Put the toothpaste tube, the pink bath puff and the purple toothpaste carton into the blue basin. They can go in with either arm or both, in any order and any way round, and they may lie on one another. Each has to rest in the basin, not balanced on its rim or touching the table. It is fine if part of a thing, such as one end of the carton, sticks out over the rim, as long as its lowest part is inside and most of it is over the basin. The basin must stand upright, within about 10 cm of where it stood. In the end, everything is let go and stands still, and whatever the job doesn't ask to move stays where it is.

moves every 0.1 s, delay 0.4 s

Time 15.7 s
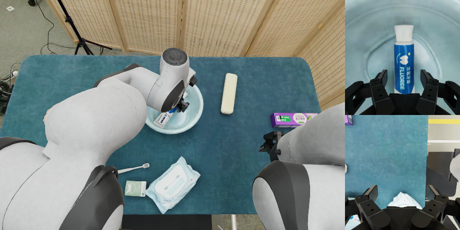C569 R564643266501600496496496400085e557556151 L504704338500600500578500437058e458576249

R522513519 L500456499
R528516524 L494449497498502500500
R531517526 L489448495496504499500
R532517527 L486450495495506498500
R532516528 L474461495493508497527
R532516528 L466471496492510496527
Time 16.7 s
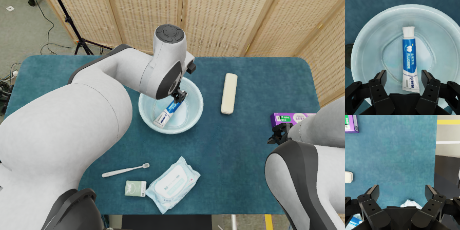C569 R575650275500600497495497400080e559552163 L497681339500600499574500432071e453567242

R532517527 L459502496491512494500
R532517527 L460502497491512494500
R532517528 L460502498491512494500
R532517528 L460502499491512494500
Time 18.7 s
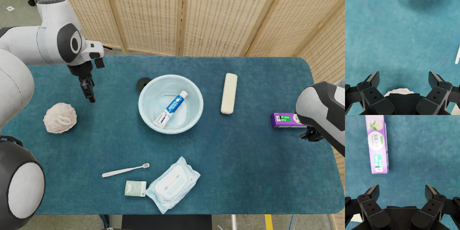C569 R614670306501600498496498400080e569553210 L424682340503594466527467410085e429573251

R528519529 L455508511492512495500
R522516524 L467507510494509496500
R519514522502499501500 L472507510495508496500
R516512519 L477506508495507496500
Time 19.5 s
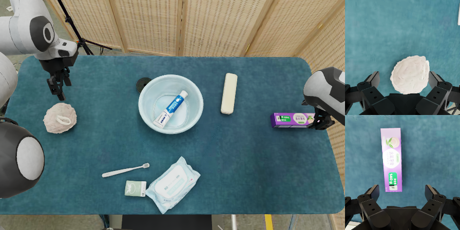C569 R626678316501600498496498400080e575560224 L401684342500590457509457410085e422584259

R509509512 L486505505497504497500
R508508511 L488504505497504497500
R508508511 L488504504497504497500
R508508511 L488504504497504497500
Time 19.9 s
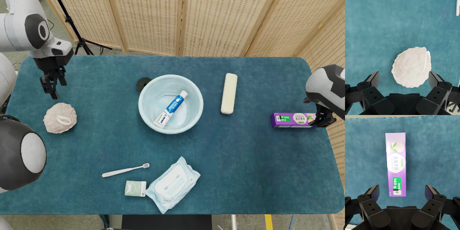C569 R629679319501600499496499400080e576562227 L395684343499589454504454411085e420588261

R506507509 L491504503497503497500
R505506508 L493504503497502497500
R503505507 L496504502498502497500
R502504506 L497503502498502497500
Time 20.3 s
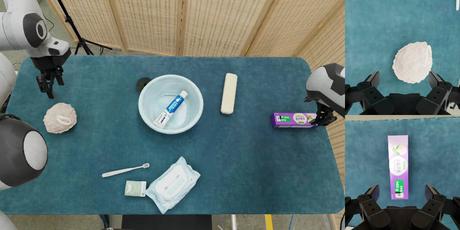C569 R631680321501600499496499400080e577564229 L392684343498588453502453412085e419590262

R502504506 L497503502498502497500
R502505505 L497503502498502497500
R502504505 L497503503
R502504503 L498502504
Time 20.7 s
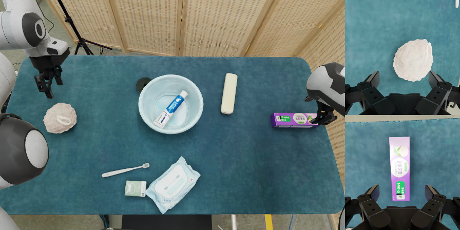C569 R632681321501600499496499400080e577564230 L391684343498588453501453412085e418592263

R500502502 L500500504
L501498503
L502498502
R499498500 L502498500
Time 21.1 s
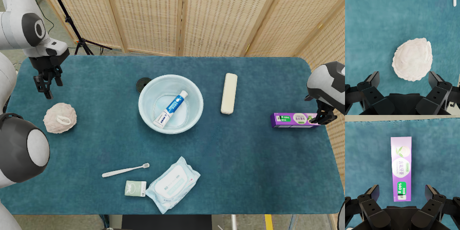C569 R632682322500600500497500400080e578565231 L390686343499587451499451413085e418594264

L501499499
L501500498
L501500498
R499499498 L501500498
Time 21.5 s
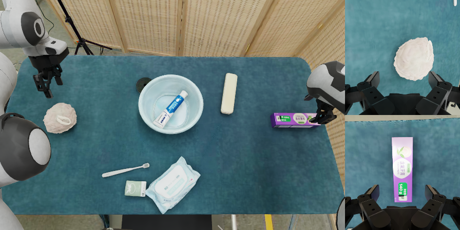C569 R632682323500600500497500400080e578566231 L390685344499587451498451413085e417595265

R499499499 L501500498
R499499499 L500500498
R499499499 L500500498
R499499498 L500500498
R499499498
R499499498
R499499498
R499499498
R501514498
R504529498
R505536499
R506546501500499499500
R507549503
R506547505502498499500
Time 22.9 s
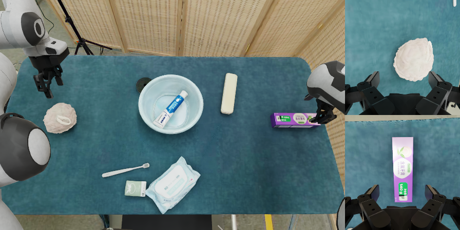C569 R632683322499600500497500400080e578566232 L390685344500587451498451413085e417595265

R505535505502498499500
R505529506502499499500
R505524506503499498500
R504522507503499498500
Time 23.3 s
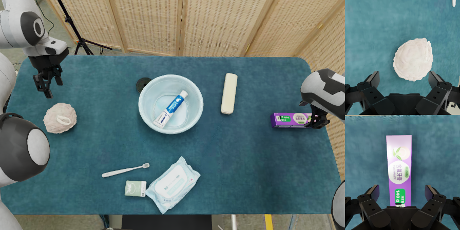C569 R633695321499600498497498400080e580570236 L390685344500587451498451413085e417595264

R504521507503499498500
R504520506
R504518506
R504517506
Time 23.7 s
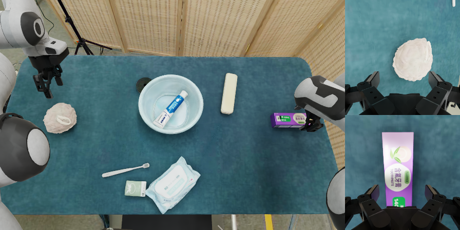C569 R633701321498600498498498400080e582573239 L390685344499587451498451413085e417595264

R504517506
R504517506
R505514506
R505511506
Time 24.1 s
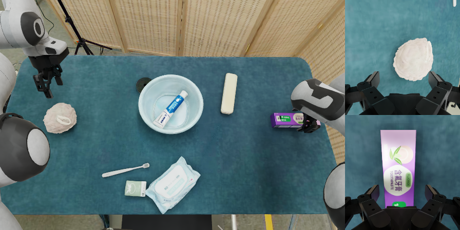C569 R633705321499600498498498400080e582575240 L390685344499587451498451413085e417595264

R505508507
R504507507
R504507507
R503506506
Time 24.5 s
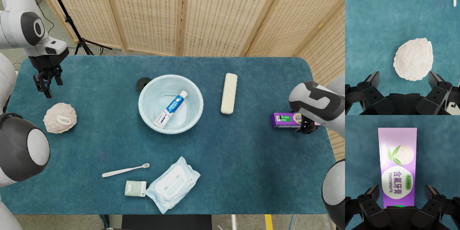C569 R633708321499600498498498400080e583576241 L390685344499587451498451413085e417595264

R503505504
R502503503
R501501502
hold
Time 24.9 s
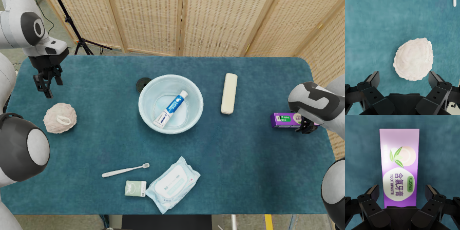C569 R634709322500600500498500400080e583577242 L390685344499587451498451413085e417595264

hold
hold
hold
R500499499499500500460
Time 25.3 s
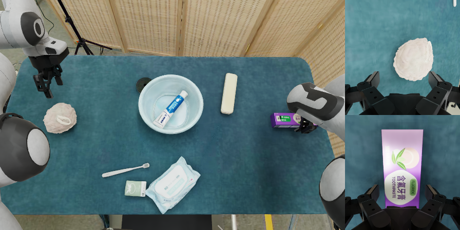C569 R634710323500600500499500400080e583577243 L390685344499587451498451413085e417595264

R500499499499500500460
R500499499499500500460
R500499499499500500460
R499499499499500500460
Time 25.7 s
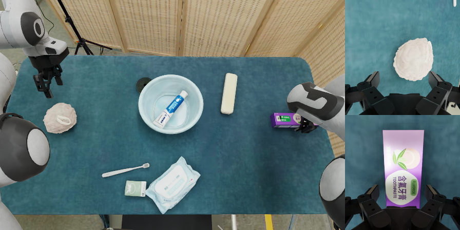C569 R634710323500600500499500400077e583578243 L390685344499587451498451413085e417595264

R499500498499500500460
R499501498499500500460
R499501498499500500460
R499501498499500500460
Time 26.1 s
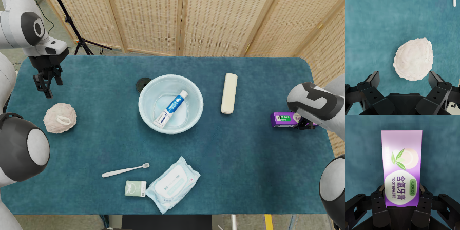C569 R634710323500600501499501400048e583577243 L390685344499587451498451413085e417595264

R499501498
R499501498
R499501498
R499501498
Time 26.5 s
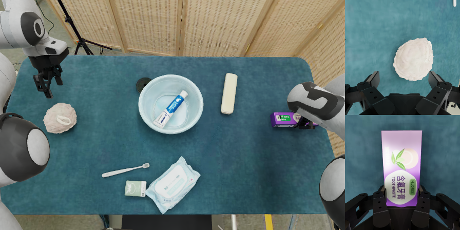C569 R634710323500600501499501400046e583577243 L390685344499587451498451413085e417595264

R490489498
R482478499499501500490
R468459500499504500490
R459442500500507500490
R451431499501509499490
R447428495501509498490
R449439491501509498490
R452451489501508498490
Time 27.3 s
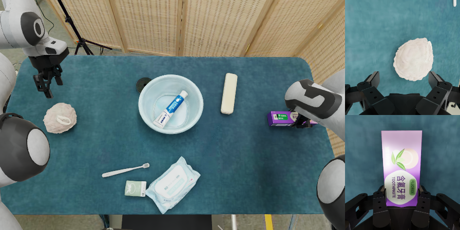C569 R628705325498600499497499400046e580574241 L390685344499587451498451413085e417595264

R457462488501508498490
R472474488501506498490
R471479490501506498490
R468480491501507498490
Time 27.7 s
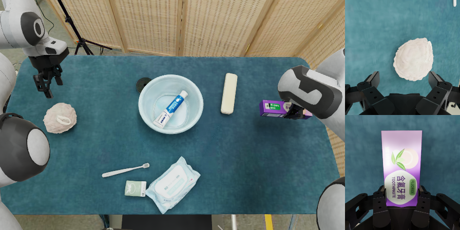C569 R611688327498600499490499400046e572566234 L390685344499587451498451413085e417595264

R461480493501507498490
R468481494501506498490
R465483494501505498490
R463486494501506498490
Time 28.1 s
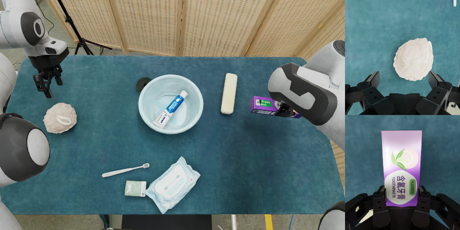C569 R601683326498600499485499401046e568562229 L390685344499587451498451413085e417595264

R457488494501507498490
R466489494501505498490
R464489495502505498490
R463489495502506498490
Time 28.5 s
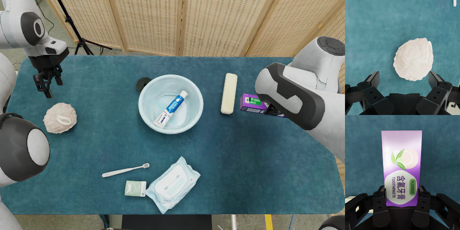C569 R590680327498600499481498402046e565560227 L390685344499587451498451413085e417595264

R459490496502507498490
R468490496502506498490
R466490496502505498490
R464491496502506499490
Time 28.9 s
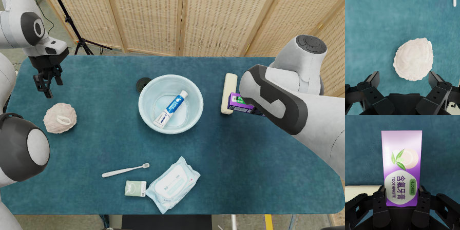C569 R578680327499600498477498403046e562560226 L390685344499587451498451413085e417595264

R459490497502506499490
R468490497503505498490
R466490497503506498490
R464490498503506498490
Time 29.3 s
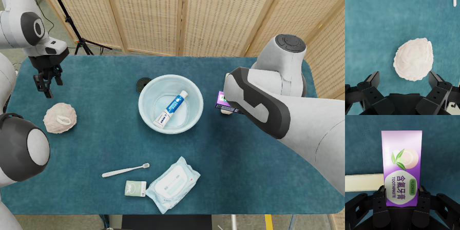C569 R566680327499600498473497404046e559559225 L390685344499587451498451413085e417595264

R459490499503507498490
R468490499503505499490
R467490501503505499490
R465490503503506499490
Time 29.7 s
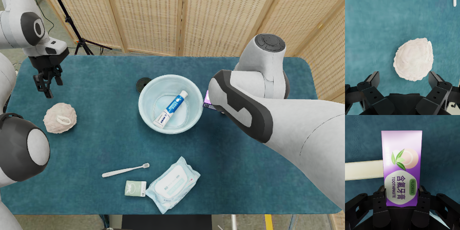C569 R554680327499600497468497405046e556559225 L390685344499587451498451413085e417595264

R460490505503507498490
R467491505503506498490
R465492506503505498490
R464494507502506498490
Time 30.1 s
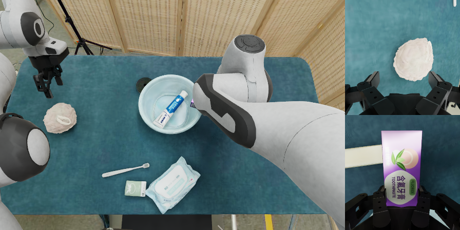C569 R543680326498600497465497406046e554559225 L390685344499587451498451413085e417595264

R459495509502507498490
R468495509502505498490
R465495509502505499490
R463495509502506499490
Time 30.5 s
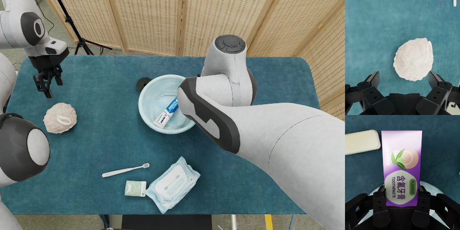C569 R531679326499600498461498408046e551560225 L390685344499587451498451413085e417595264

R460494509502507499490
R466494509502505498490
R469494508502505498490
R474494509501505498490
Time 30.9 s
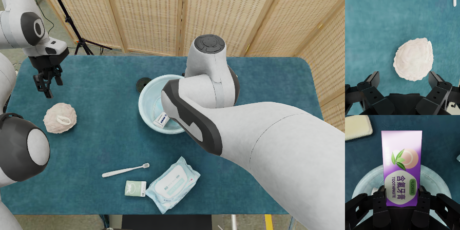C569 R520680327499600498457498410046e548561226 L390685344499587451498451413085e417595264

R478494509501505499490
R481494509502504499490
R484494509502503499490
R486494508502503499490
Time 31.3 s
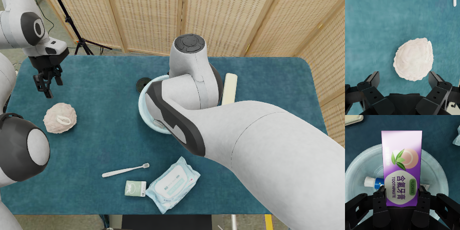C569 R510680327499600498454498411046e545562228 L390685344499587451498451413085e417595264

R487494507502503499490
R488493507502503499490
R489493506502503498490
R489493506502503498490
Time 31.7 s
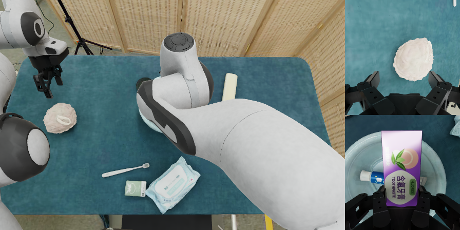C569 R504680328499600498452498412046e543564229 L390685344499587451498451413085e417595264

R491493506502502499490
R494493507502502499490
R497493507502502499490
R498493506502502499490
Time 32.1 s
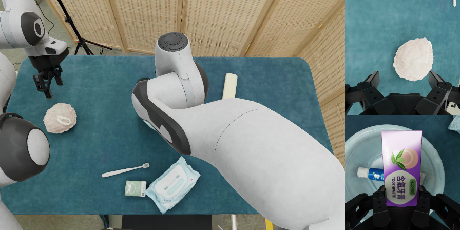C569 R501680328499600498450498413046e542565230 L390685344499587451498451413085e417595264

R499493506502502499490
R499493506502502499490
R499494505
R499496503
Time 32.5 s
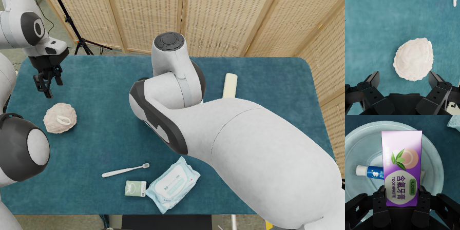C569 R500680328499600498450498413046e541565230 L390685344499587451498451413085e417595264

R500498501
hold
hold
hold
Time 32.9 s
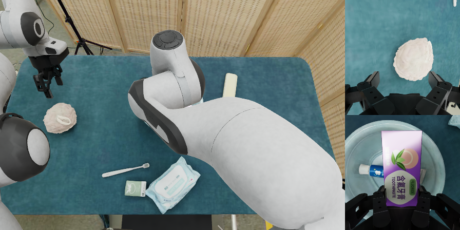C569 R499679330500600500449500414046e541565230 L390685344499587451498451413085e417595264

hold
R500513500
R500523500
R500530501
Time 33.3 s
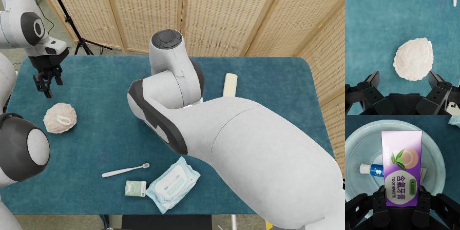C569 R499678330500600500448500414046e541565230 L390685344499587451498451413085e417595264

R499526502
R499524504
R498520505503499501490
R498517506503499501490
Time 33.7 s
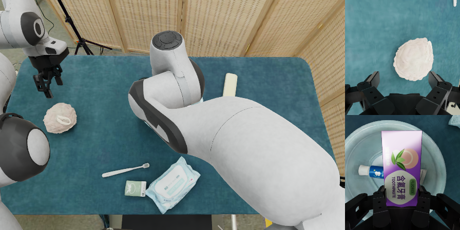C569 R500682329501600498448499414046e541566232 L390685344499587451498451413085e417595264

R498516505503499501490
R498514505503500501490
R498513506503500502490
R498513506503500502490
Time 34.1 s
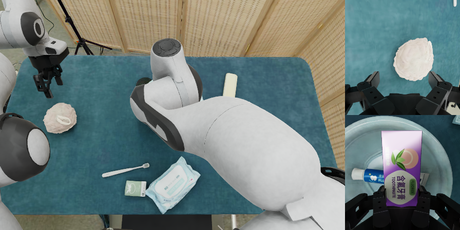C569 R500688329501600497448498414046e540568234 L390685344499587451498451413085e417595264

R498513506503500502490
R498511505503500501490
R498511505503500501527
R498511505503500501527
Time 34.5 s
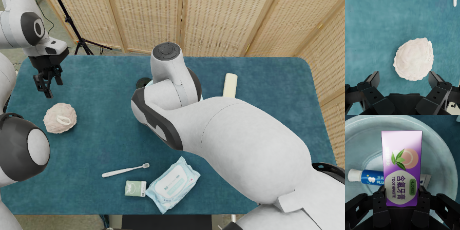C569 R500692329501600497448498414046e539570236 L390685344499587451498451413085e417595264

R498511505503500501527
R498510505503500501520
R499506503502500501512
R500503501
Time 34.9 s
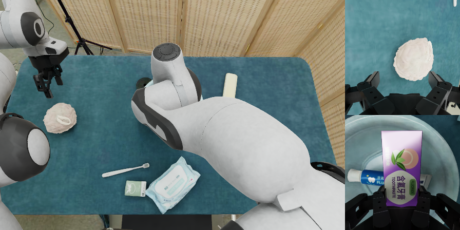C569 R500692329501600497448498414052e539570236 L390685344499587451498451413085e417595264

hold
R501498499
R501498498
R501498498
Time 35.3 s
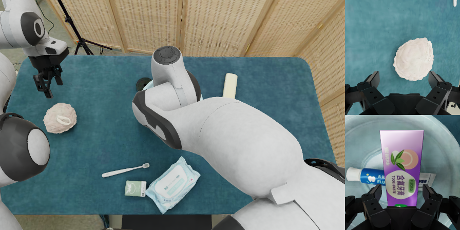C569 R499695331500600499448500414072e539571237 L390685344499587451498451413085e417595264

R501498498
R501498498
R501498498
R501498498
R501498498
R501498498
R501499498
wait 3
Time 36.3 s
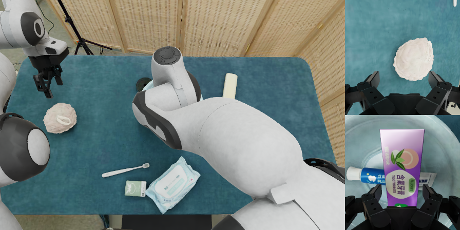C569 R500695331500600500448500414072e539571237 L390685344499587451498451413085e417595264

hold
hold
R501485500 L500504496
R503471499 L499509492
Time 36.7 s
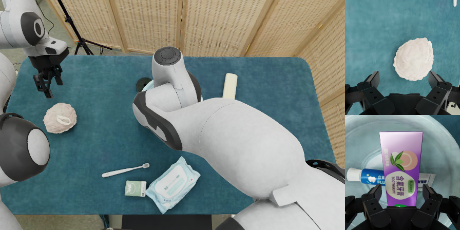C569 R500694330500600499448500414072e539570236 L390685344499587451498451413085e417595264

R505457498 L499513488
R513452492 L499517486
R520452486 L499517484
R526455483 L500515482
R532461480497498500500 L500513482
R537466478497498500500 L500512481
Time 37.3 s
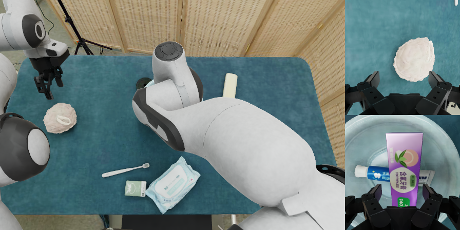C569 R500685332500600502448502415072e541567233 L389689343499587451498451413085e417595264

R540469476497498500500 L501511481
R540471475497498500500 L501511481
R540471475497498500500 L501511481
R539470475497498500500 L501511481
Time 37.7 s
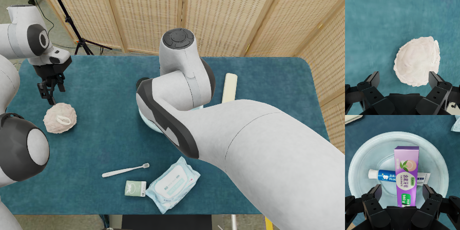C569 R508673329500600503447502415072e545561225 L389695340499587451498451413085e417594264

R539470475497498500500 L501511481
R539469475497498500500 L501511481
R539469476497498500500 L501512481
R527478481497497500500 L501509483
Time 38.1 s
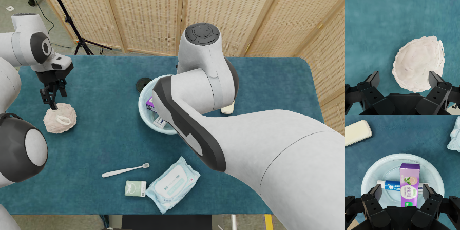C569 R520665324500600503447503415072e550556217 L389700337499587451498451413085e417593263

R527478481497497500500 L502507476
R529478480497497500500 L502505469
R532476480497498500500 L502502464
R527480483497498500500 L502500467
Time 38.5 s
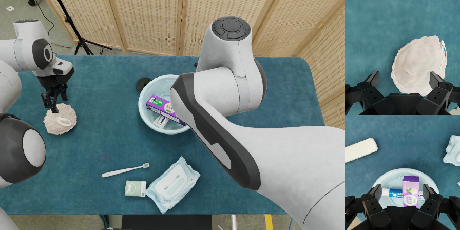C569 R530657320500600502447502415072e554553209 L389703335499587451498451413085e417592263

R525481484498498500500 L502497469
R521483485497497500500 L503496472
R519485486497497499500 L503496474
R517487488497498499500 L503497475
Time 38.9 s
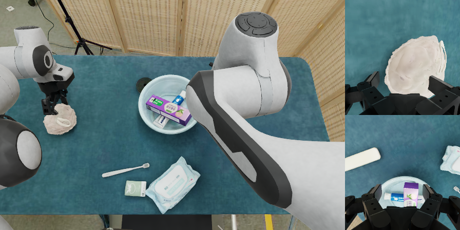C569 R538651316500600502447502415072e557551203 L388705330499587451498451413085e417589261

R515489490498498499500 L503498478
R514490491498498499500 L503499480
R513491491497497499500 L503499482
R513492491497497499500 L502499483
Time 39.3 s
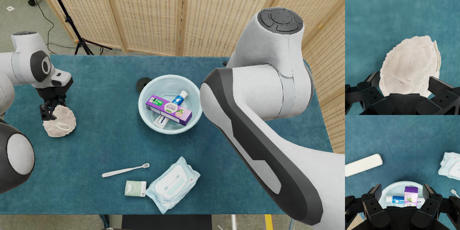C569 R544646313499600502447501415072e559550198 L388704324499587451498451413085e417585258

R513492492497497499500 L502499483
R512492492497498499500 L502500483
R510494493497498498500 L502500485
R507495493498498498500 L502501487
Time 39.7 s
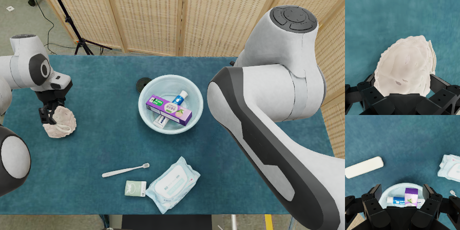C569 R546644312499600502447501415072e560549196 L388704321499587451498451413085e417582257

R506496494498497498500 L502501490
R505497495498497498500 L502500491
R505497495498497498500 L502499492
R505498496498498498500 L502499492
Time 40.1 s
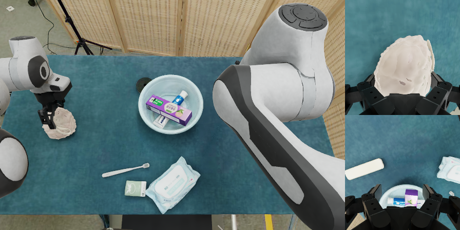C569 R548642311499600502447501415072e560549194 L388704319499587450499450413085e417581256

R505498497498498498500 L503499492
R504498498 L503499494
R502498500 L503499496
R500498501 L502499499
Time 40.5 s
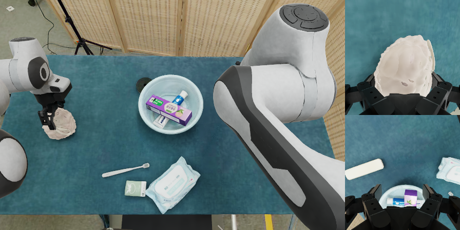C569 R548642310499600501448501415072e561549194 L388704319499587451499451413085e417580255

R499498502 L502499501
R499499502
R499499502
R500499502
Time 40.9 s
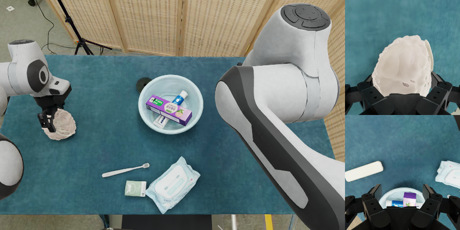C569 R550642309500600500449500414072e561549193 L389704317499587452498452413085e417579254

R500500502
hold
hold
hold
